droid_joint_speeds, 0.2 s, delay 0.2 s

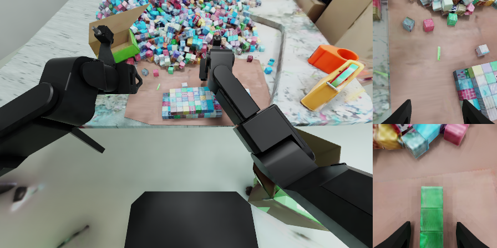R joints -35 1 34 -78 -8 -36 77, 676 -74 25, 56 -4 -83, -7 -100 0, 42. L joints 38 -44 -53 128 50 58 -65, 533 180 133, 65 -23 -73, -15 -97 17, 49. Torso joints 152. Base. Camera 218 25 442, 50 0 -87, 0 -100 0

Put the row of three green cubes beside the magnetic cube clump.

[-0.05, 0.24, 0.01, -0.53, 0.10, 0.00, 0.20, 0.58, 0.00, 0.00, 0.00, 0.00, 0.00, 0.00, 0.00, 0.50, 0.000, 0.000, 0.000, 0.00]
